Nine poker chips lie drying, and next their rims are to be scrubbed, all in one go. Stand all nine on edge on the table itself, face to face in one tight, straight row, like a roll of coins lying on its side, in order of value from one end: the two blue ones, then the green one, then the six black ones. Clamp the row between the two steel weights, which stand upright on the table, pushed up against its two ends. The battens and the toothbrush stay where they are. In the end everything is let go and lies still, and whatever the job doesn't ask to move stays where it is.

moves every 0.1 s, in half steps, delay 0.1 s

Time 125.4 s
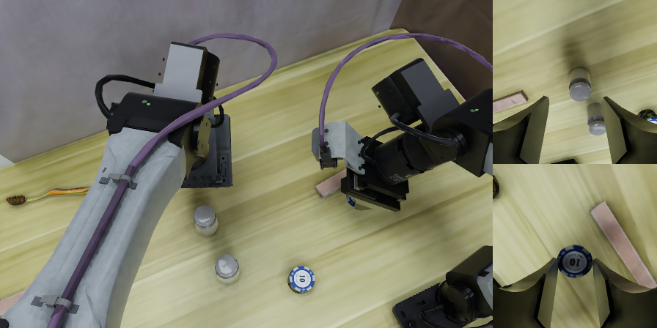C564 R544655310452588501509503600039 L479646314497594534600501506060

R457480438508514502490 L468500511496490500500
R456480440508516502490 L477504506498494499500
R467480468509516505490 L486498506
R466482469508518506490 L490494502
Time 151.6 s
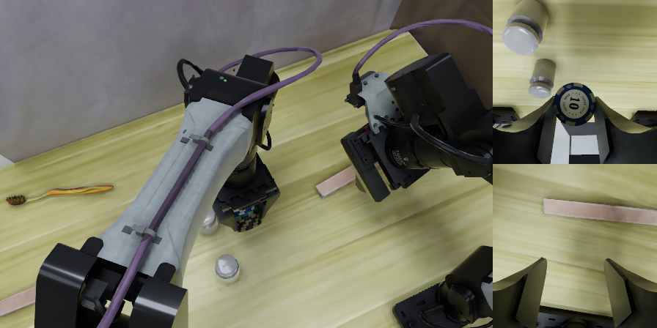C564 R550647318472587539580499560064 L499651300499600497590502543040

L502502505
L501502503
hold
hold
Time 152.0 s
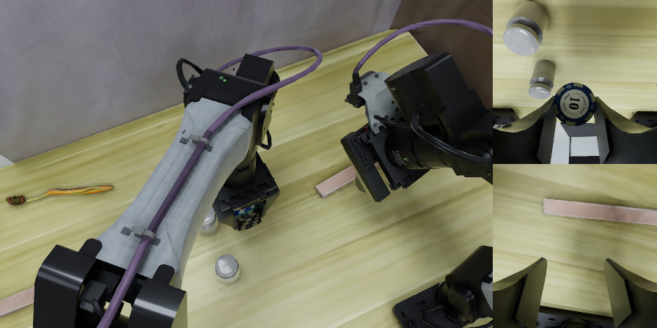C564 R550647318472587539580499560064 L499651301499600498590501543040

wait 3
L497502496496500498490
L494502495
L487504491489500495490
L482506487484500492490
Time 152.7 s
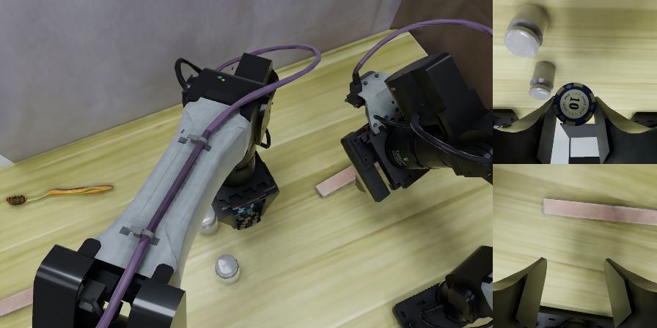C564 R550647318472587539580499560064 L499651301500600499590501543040

L475510478472500488490
L473516469463502484490
L473524460454502481490
L476534454450504479490
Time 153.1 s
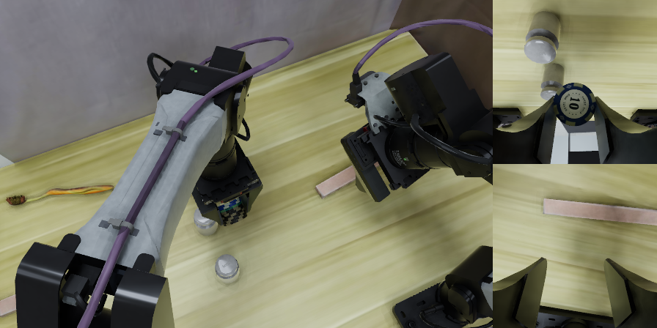C564 R550647318472587539580499560064 L493651302503600495589499545040

L484532452451504482490
L492524453457504483490
L499518457462504483490
L500516460463502484490
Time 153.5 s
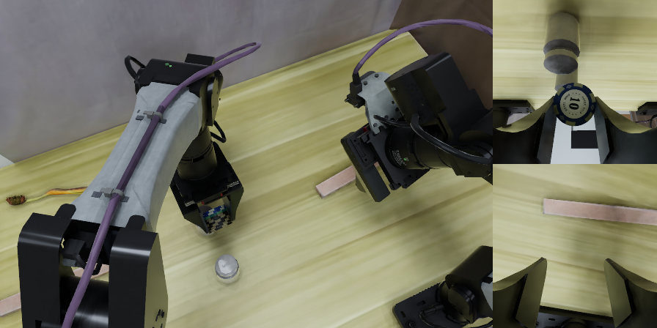C564 R550647318472587539580499560064 L488655300509598481590500544040

L499516462464502486490
L501518462464500486490
L501520462466500487490
L506518462468500488490
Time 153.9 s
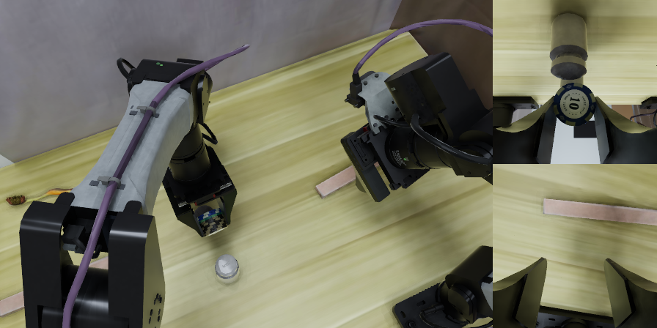C564 R550647318472587539580499560064 L487656299513596475590499543040

L506514465471500490490
L509508464472500493490
L510508467474498494490
L510508467474498494490
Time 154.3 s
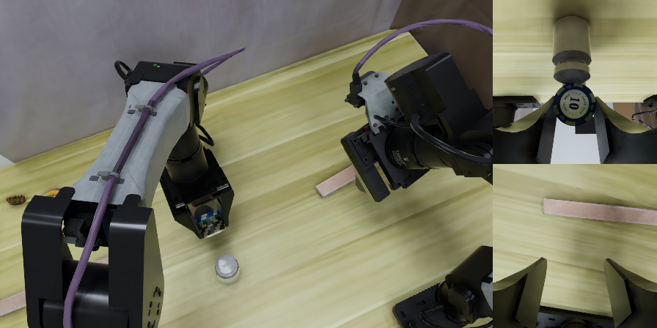C564 R550647318472587539580499560064 L486657298514595473591499542040

L510508467474498494490
L508506471476498495490
L505506478484498496490
L503500486490500497490
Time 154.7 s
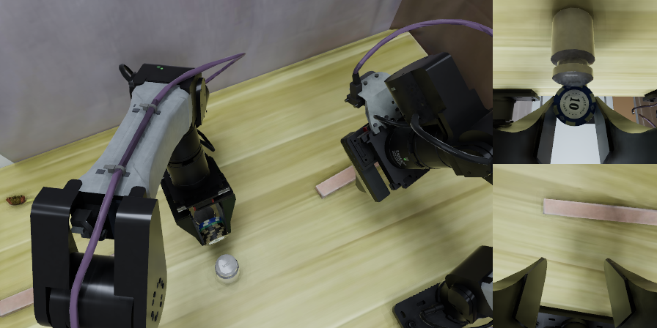C564 R550647318472587539580499560064 L487659295516592465590500543040

L502492492
L499492493
L499494497
L500496500
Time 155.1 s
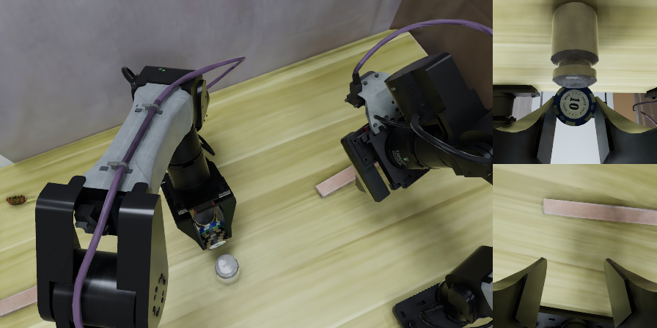C564 R550647318472587539580499560064 L487659294517591462590501543040

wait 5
L499506502
L502516501
L502528501
L502542501
L502554501
L501558503
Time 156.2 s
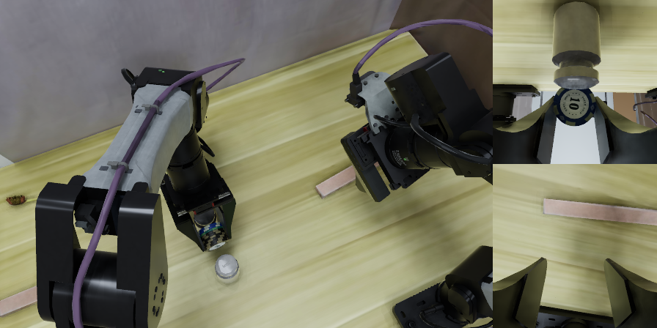C564 R550647318472587539580499560064 L487660293517591461590501543040

L501554507
L501552507
L501550507
L500550504
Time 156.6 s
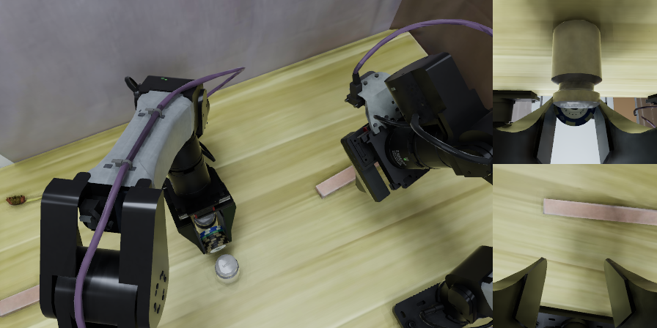C564 R550647318472587539580499560064 L487664293517591462590501543040

L501550503
L501548503
L501544503
L501540503
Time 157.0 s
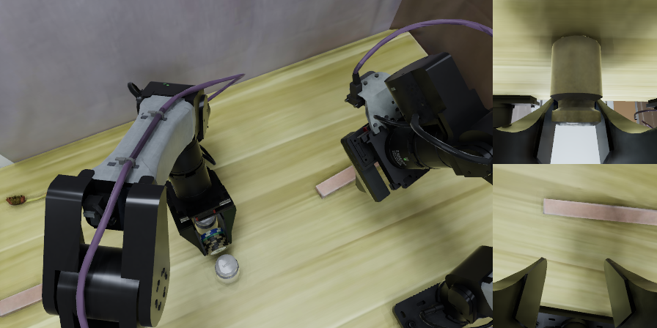C564 R550647318472587539580499560064 L487667294517591462590501543040

L501536503
L500534500
L500532500
L500530500
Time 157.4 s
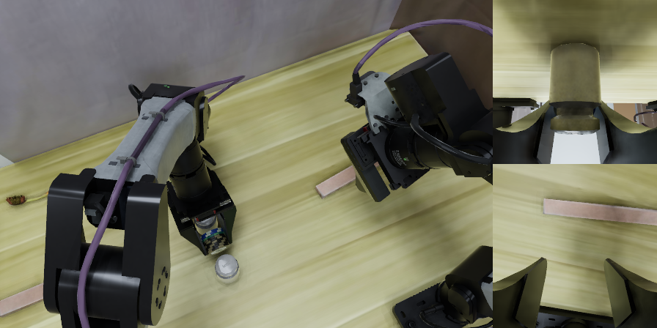C564 R550647318472587539580499560064 L487668294517591462590501543040

L500530500
L500530500
L500526500
L501516503
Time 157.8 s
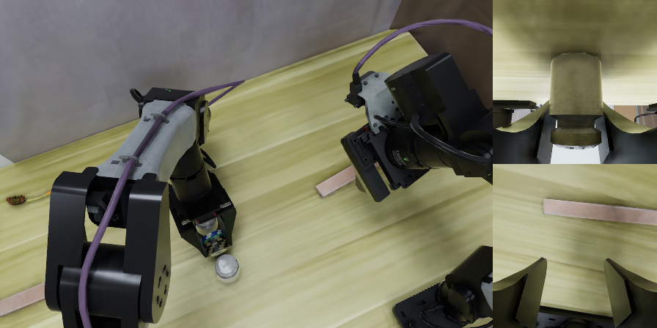C564 R550647318472587539580499560064 L487670293517591462590501543040

L501506503
hold
hold
L501500503502500501514
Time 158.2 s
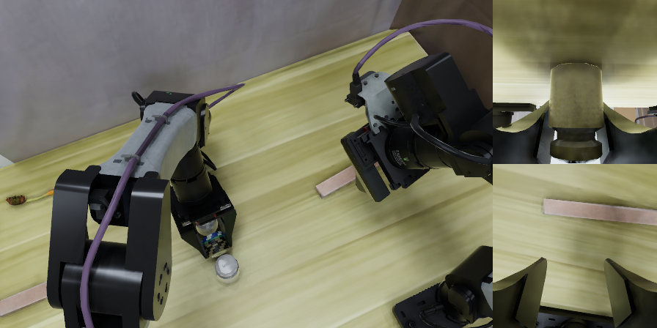C564 R550647318472587539580499560064 L487671293517591462590501543040

L501502503502500501513
L501486503502500501514
L500472500
L502458496
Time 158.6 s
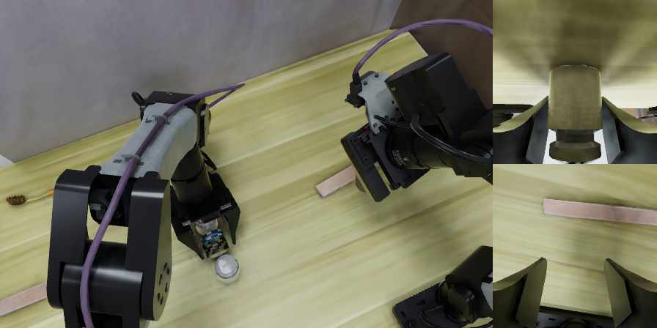C564 R550647318472587539580499560064 L487672294517591462590501543054

L503448495
L510446480
L514446471
L514450469
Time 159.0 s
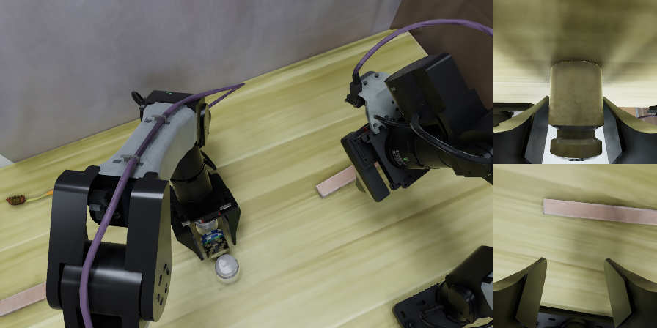C564 R550647318472587539580499560064 L487670293517591462590501543054

L517460466
L517472471
L515478474
L515480483
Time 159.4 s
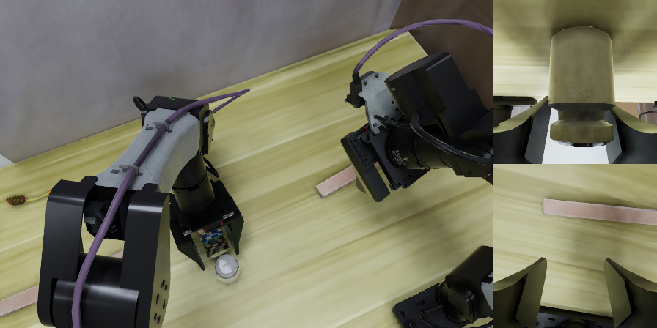C564 R550647318472587539580499560064 L489668288517590460591502542054

L515480492506496501500
L513484496508496502500
L513486496509496500500
L512486499509498500500
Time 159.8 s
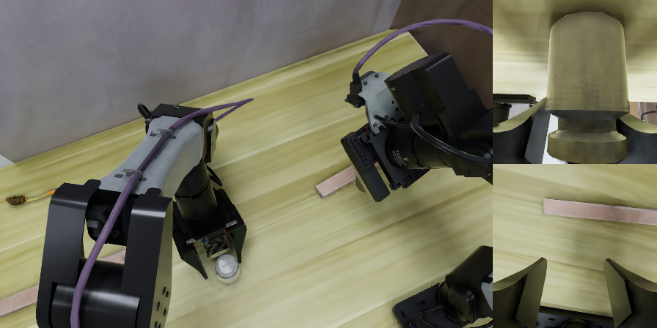C564 R550647318472587539580499560064 L490669285517590459590503543054

L512482504509498500500
L510480507508498502500
L508478506508498502500
L506478505506498501500
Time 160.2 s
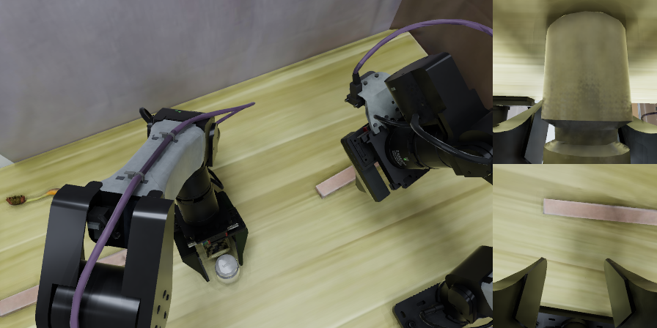C564 R550647318472587539580499560064 L490670285517590459590502543054

L506478505506498501500
L504480504506498501500
L504486502
L502492501
